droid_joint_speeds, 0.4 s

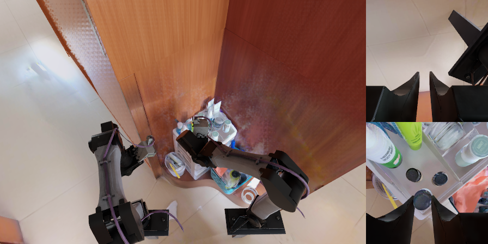R joints 51 89 54 -22 38 41, 289 -12 332, 75 -5 -66, -5 -100 2, 22. L joints 18 66 59 -82 15 80, 158 271 382, 10 -23 -97, -89 -46 2, 13. Camera -146 43 1160, 57 1 -82, -1 -100 -2

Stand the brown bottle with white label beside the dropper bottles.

[0.00, 0.03, -0.07, 0.10, 0.00, 0.00, 1.00, 0.00, 0.00, 0.00, 0.00, 0.00, 0.00, 0.86]
